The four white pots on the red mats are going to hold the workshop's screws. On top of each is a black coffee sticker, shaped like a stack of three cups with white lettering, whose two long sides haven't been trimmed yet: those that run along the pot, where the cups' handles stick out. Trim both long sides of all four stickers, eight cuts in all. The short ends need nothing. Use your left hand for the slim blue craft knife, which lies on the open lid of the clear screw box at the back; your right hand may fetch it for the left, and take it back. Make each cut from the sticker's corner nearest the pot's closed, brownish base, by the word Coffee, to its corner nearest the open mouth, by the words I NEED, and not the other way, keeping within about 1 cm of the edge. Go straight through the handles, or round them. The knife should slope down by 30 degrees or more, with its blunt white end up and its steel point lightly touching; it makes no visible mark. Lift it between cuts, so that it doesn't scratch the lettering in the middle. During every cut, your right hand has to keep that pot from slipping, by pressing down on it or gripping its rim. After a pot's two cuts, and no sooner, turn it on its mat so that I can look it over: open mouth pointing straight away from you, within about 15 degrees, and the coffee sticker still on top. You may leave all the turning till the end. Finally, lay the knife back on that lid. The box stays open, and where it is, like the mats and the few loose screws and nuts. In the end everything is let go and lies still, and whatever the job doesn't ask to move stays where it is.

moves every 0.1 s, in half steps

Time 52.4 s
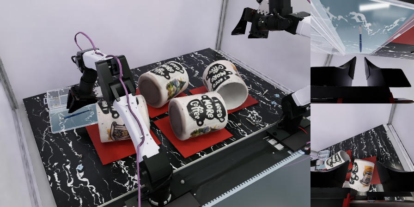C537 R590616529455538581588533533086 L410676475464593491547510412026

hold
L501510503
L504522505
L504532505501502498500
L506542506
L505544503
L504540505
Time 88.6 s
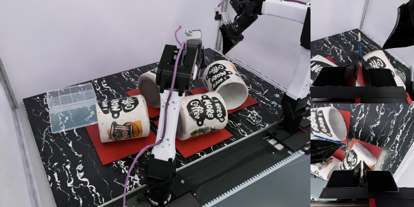C537 R574638529451582529569516571000 L549642524532511594593477471007

R501550503485498494500 L513504509497496494493
R502548501487498495500 L518504510495496493493
R501542498490498497500 L521504511495496493493
R502538496494498499500 L522504510495496493493
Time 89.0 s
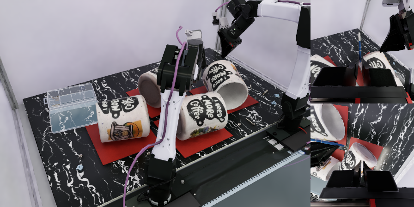C537 R574642530453585525569518570000 L550643525530511595593474473007

R502536496 L520504509495496493493
R503542495 L519506506496496495493
R505542496 L520508502496498495493
R505542496 L521506500
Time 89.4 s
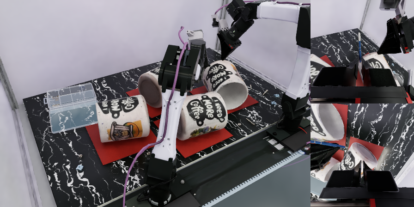C537 R574645530453585525569518570000 L552643526529511595593472475007

R504540497 L523506496
R502536496 L523506496
R503530495 L523506496
R503526495 L518506496
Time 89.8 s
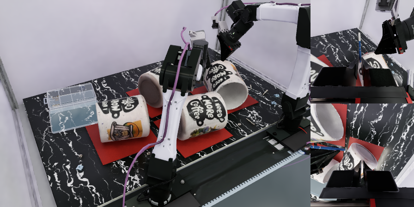C537 R574647530453585525569518570000 L554643525529511595593472475007

R504526493 L513508498
R504524493 L512510491
R504524493 L513512484
R504520493 L512516477
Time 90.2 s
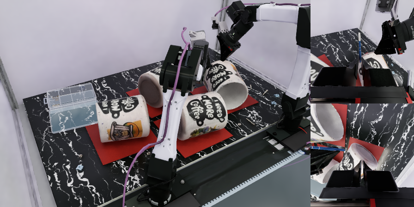C537 R574647530452584525569519570000 L553644525528512595593472476007

R504520493 L513520468496502500493
R505520491496498495500 L514514462
R507520492494498494500 L517504457
R507520492494498494500 L521488452502506496493
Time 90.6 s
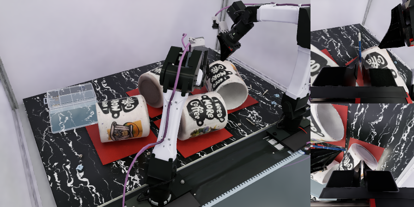C537 R574647530451584525569519570000 L552651521525516595594474480007

R507520492494498494500 L527476451502506496493
R507520492494500494500 L529468450503506495493
R507518492494500494500 L529468450503508495493
R507520492494500494500 L528472449503508495493
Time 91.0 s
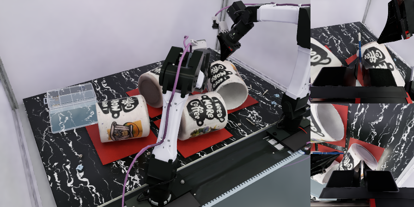C537 R574647530451583525569519570000 L552651516525518595595474480007

R507520492494500494500 L528474449503508495493
R507520492494500494500 L528476449503508495493
R507520492494500494500 L526476448500508496493
R507520492494500494500 L526476448500508496493
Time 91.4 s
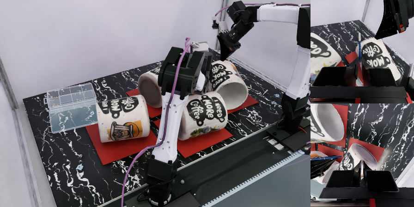C537 R573647530451583525568519570000 L553651511525518595595475480007

R507520492494500494500 L526478448500508496493
R507520492494500494500 L526482448500508496493
R507520492494500494500 L523488449497508496493
R507520492495500493500 L523488449497508496493
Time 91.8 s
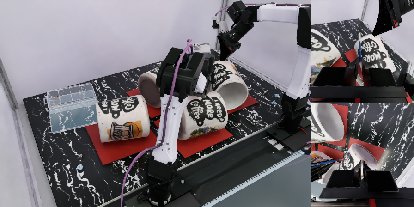C537 R573647530451583525568519570000 L554650505525519595595475480007

R507520492495500493500 L523488449497508496493
R507520492495500493500 L523488449497508496493
R508520493495500493500 L523490449495508497493
R508520493495500493500 L523490449495508497493
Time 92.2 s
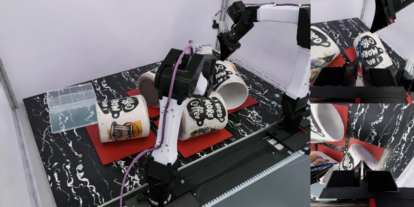C537 R573647530451583525568519570000 L555650500526520595595475479007

R508520493495500493500 L524490447494508499493
R507520492495500493500 L523488449494508499493
R507520492495500493500 L523488453494508499493
R507520492495500493500 L521490461494508499493
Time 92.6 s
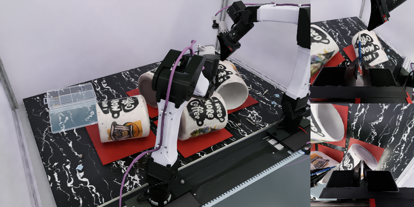C537 R573647530451583525568519570000 L556648495527521594595476478007

R508520493495500493500 L518494467494506499493
R508520493495500493500 L496492482494506499493
R508520493495500493500 L474490493494506499493
R508520493495500493500 L468476505500504500493
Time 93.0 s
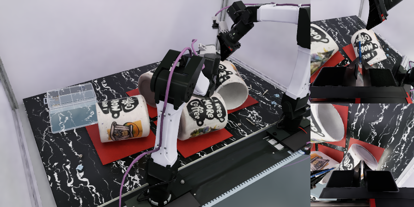C537 R573647530451583525568519571000 L556647494528522593594476477007

R508520493495500493500 L466462516506502501493
R508520493495500493500 L468442533514496503493
R507520492495500493500 L477424547520494504493
R508518493495500493500 L484420546521494503493
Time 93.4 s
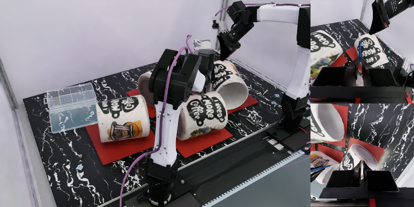C537 R573647530451583525568519571000 L552641498526518595595476478007

R508520493495500493500 L496422557523496499493
R508520493495500493500 L508440566521496495493
R507520492495500493500 L513446576522496494493
R507518492495500493500 L524450581523498487493
